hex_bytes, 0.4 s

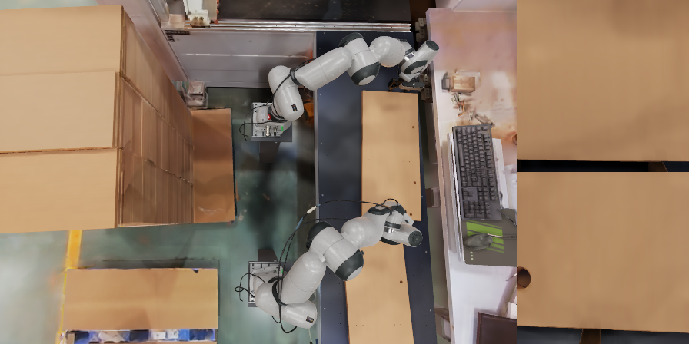R 657 1499 -35, 0 98 20, 100 1 -3, 2. L 823 1510 720, -1 98 -21, -100 0 6, 84. Camera 1513, 0 99 15, 100 0 0

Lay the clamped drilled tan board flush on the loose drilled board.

7E16387FB7D87CD86FF9984380680A7CD80D8A50F6
